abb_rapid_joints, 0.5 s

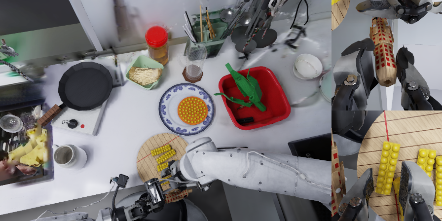R joints 12 -60 -31 -114 -28 -34 36, 244 -15 53, -23 34 -91, 83 56 0, 29. L joints 88 -33 -19 -122 -9 -18 15, 174 4 84, 49 -86 -13, 3 -14 99, 22. Camera 218 -6 841, 32 5 -95, 16 -99 0
T_ROB_R: MoveAbsJ [12.4,-59.5,-30.6,-113.7,-27.9,-34.1,36.0], vmax, fine, tool0;
T_ROB_R: g_MoveTo 29.0;
T_ROB_L: MoveAbsJ [88.0,-32.9,-18.6,-122.3,-8.7,-18.2,15.0], vmax, fine, tool0;
T_ROB_L: g_MoveTo 21.8;

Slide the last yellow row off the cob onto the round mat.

T_ROB_R: MoveAbsJ [15.4,-58.2,-29.6,-115.7,-24.5,-34.7,37.4], vmax, fine, tool0;
T_ROB_R: g_MoveTo 29.4;
T_ROB_L: MoveAbsJ [88.6,-30.5,-18.7,-124.3,-7.4,-17.9,16.1], vmax, fine, tool0;
T_ROB_L: g_MoveTo 0.0;
